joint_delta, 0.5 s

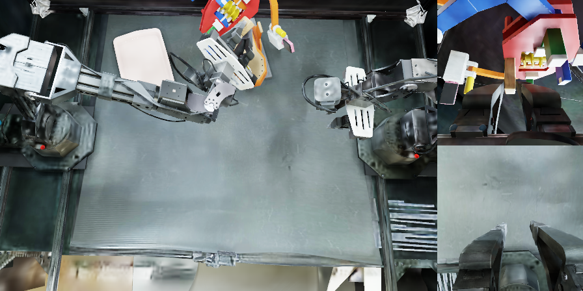R joints -1 -37 39 1 69 -1, 1 -237 199, 0 32 -95, 100 0 0, 27. L joints -5 16 1 86 75 119, 169 -32 295, 94 -31 -15, 32 64 70, 14. Camera -284 22 937, 28 0 -96, 2 -100 1

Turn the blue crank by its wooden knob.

R500500500500500500501 L561500565619410631486
